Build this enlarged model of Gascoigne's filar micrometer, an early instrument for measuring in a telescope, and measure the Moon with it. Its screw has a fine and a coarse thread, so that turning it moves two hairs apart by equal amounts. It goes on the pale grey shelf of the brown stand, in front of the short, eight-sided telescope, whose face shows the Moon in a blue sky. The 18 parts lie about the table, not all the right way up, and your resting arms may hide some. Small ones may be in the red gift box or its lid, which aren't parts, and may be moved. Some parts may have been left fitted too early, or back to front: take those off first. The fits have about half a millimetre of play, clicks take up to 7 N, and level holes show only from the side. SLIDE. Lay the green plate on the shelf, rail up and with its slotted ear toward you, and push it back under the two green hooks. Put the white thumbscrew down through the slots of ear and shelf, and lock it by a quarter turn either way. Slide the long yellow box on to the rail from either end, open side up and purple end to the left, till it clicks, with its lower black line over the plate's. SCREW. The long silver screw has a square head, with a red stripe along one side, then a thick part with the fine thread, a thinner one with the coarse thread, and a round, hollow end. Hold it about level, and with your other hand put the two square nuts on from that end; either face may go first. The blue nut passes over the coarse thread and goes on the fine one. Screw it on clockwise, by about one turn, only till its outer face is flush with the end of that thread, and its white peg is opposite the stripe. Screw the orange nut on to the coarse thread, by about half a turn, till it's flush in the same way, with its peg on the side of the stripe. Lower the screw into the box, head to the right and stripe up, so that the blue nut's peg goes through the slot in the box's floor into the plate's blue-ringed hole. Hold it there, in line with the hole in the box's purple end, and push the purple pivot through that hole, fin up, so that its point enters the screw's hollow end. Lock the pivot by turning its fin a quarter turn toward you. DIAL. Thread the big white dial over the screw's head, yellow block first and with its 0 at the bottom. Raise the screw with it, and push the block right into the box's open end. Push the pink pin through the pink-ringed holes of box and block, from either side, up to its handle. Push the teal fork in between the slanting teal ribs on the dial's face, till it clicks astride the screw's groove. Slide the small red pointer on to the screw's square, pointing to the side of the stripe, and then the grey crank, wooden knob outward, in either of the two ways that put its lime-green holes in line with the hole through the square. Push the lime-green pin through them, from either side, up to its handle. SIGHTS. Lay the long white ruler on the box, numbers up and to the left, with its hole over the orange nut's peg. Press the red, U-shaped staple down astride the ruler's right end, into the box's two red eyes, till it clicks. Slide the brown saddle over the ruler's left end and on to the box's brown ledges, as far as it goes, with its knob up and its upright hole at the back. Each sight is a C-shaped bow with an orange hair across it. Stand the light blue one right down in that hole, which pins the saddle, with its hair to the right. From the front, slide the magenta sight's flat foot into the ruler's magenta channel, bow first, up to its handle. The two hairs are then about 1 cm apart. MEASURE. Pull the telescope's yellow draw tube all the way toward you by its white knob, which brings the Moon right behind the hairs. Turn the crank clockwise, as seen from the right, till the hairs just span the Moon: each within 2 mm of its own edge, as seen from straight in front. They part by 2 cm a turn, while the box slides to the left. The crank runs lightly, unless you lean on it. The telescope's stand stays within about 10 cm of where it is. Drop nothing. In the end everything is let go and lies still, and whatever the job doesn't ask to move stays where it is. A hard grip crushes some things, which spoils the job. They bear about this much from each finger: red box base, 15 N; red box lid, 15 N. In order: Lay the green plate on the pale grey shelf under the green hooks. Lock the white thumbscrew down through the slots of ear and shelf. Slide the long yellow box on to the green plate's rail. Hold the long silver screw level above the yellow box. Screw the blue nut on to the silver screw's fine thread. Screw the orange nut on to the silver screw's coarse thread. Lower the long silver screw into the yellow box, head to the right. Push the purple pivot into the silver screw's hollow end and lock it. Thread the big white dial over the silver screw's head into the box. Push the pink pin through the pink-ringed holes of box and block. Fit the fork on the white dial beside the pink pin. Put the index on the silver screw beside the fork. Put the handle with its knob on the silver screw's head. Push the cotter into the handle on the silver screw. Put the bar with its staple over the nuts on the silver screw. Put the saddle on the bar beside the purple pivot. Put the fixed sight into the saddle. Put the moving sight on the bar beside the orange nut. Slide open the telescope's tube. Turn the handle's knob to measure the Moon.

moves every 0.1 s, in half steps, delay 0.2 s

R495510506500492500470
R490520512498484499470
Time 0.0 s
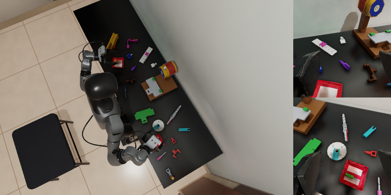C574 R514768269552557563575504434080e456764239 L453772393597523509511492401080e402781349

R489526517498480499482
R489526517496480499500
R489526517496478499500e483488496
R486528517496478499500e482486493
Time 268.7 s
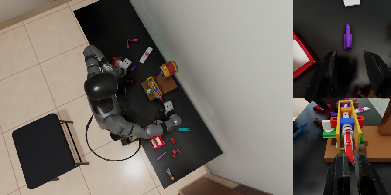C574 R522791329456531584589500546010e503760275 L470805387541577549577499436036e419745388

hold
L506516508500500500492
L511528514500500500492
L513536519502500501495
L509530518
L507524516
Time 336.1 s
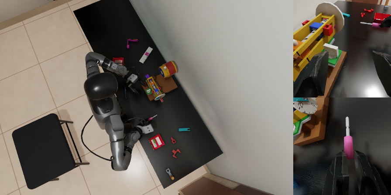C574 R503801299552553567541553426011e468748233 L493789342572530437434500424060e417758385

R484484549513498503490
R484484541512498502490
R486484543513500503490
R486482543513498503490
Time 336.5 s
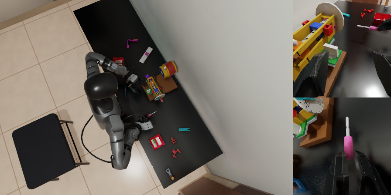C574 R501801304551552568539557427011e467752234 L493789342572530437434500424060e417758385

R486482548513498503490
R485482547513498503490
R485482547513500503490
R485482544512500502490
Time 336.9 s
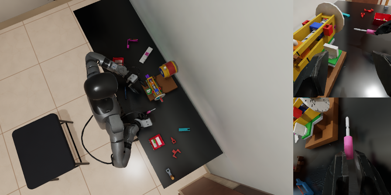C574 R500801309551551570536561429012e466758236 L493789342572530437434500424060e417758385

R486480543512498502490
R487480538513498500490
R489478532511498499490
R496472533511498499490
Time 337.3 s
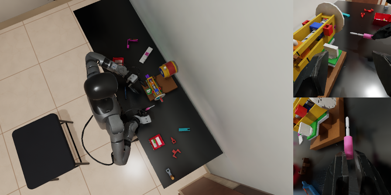C574 R499801315550550571533564431012e466763239 L493789342572530437434500424060e417758385

R505468535510498500490
R507462539512498502490
R505462538513500503490
R507460536512500502490e506522521
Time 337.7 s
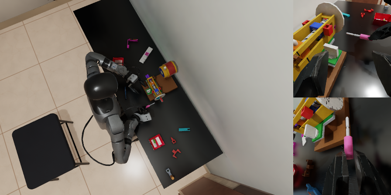C574 R499799319550548572533566432012e467766241 L493789342572530437434500424060e417758385

R506462533512500502490
R503468525510498500490
R499474517510498498490
R499472514510498498490
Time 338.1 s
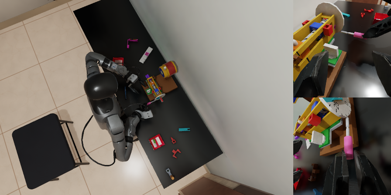C574 R501797323550548572531568433012e468769244 L493789342572530437434500424060e417758385

R499472514510498498490
R499472514510498498490
R499472514509498495490
R500476513509498495490
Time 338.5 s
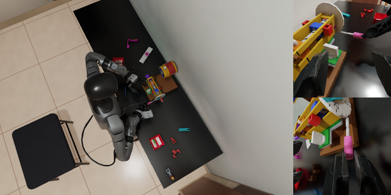C574 R501797323549549572530568433012e469769244 L493789342572530437434500424060e417758385

R499486507505500497490
R499496502
hold
hold
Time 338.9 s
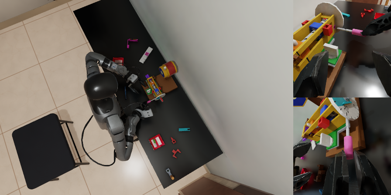C574 R501794325550545575532571437012e469769244 L493789342572530437434500424060e417758385

hold
R502502501
R504502501498500499490
R506502502
R507502501
R506504502
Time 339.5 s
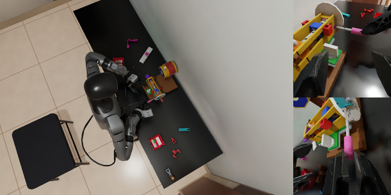C574 R501793325550544575532570437012e469769245 L493789342572530437434500424060e417758385

R504504501
R503504500
R503504500
R504504501
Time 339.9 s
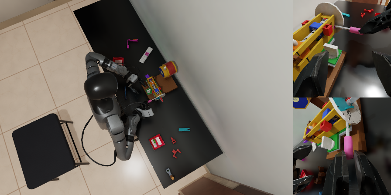C574 R502793325550544574533570437012e470770245 L493789342572530437434500424060e417758385

R506504502
R507504504
R509502505
R509502505
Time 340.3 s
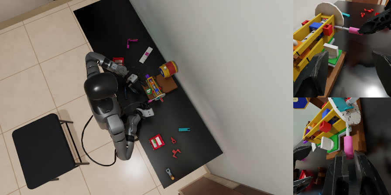C574 R503793326550544574533570436012e470770245 L493789342572530437434500424060e417758385

R506500502
hold
hold
hold
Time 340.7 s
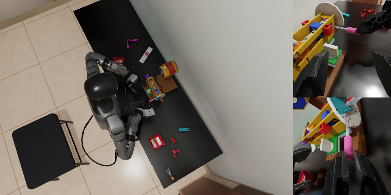C574 R504794326550544574533570436012e471770246 L493789342572530437434500424060e417758385

R507500501
R509500502
R510500503
R510500503
R510500503
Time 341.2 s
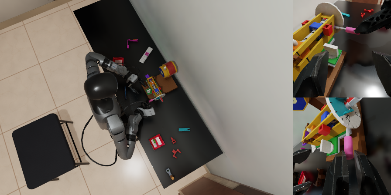C574 R504793326550545574533570436012e472770246 L493789342572530437434500424060e417758385

R512500502
R509500502
R509500502
R510500503
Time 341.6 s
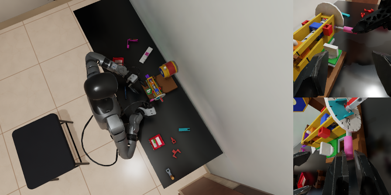C574 R506793327550545574533570436012e473770247 L493789342572530437434500424060e417758385

R513500503
R510500503
R510498503
R510498503
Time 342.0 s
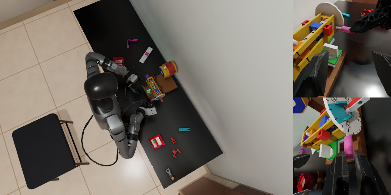C574 R507794328550545574533570436012e474771247 L493789342572530437434500424060e417758385

R513498503
R509500502
R507500501
R506498499
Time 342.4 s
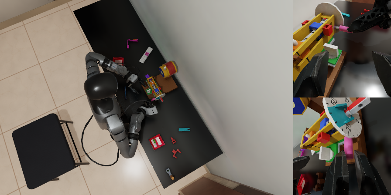C574 R508794328549545574533570436012e475771248 L493789342572530437434500424060e417758385

R506498499
R506498499
R504498498
R504498498
hold
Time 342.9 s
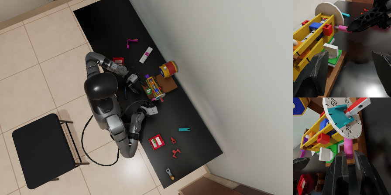C574 R508793328549545574532570436012e475771248 L493789342572530437434500424060e417758385

hold
hold
R506500499500500497490
R509498502
R510498503
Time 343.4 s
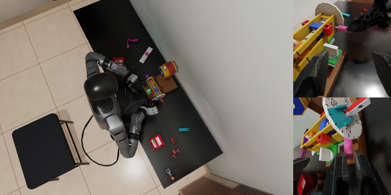C574 R508793328549545575532570437012e475771248 L493789342572530437434500424060e417758385

R512498502
R513498503
R513496503
R513498503
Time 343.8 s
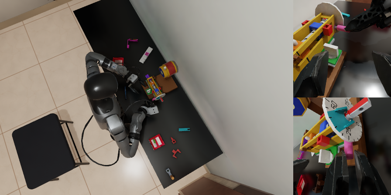C574 R509794329549545575533570436012e476771249 L493789342572530437434500424060e417758385

R513496503500502497490
R513496503
R512496502
R510496500
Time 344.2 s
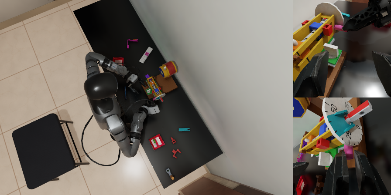C574 R511794330549545575534569436012e477771249 L493789342572530437434500424060e417758385

R507496501
R506496499
R506496499
R506496499
R506496499
R506496499
R506496499
R506498499
R506496499
R506496499
R506496499
R501500498
R500502497
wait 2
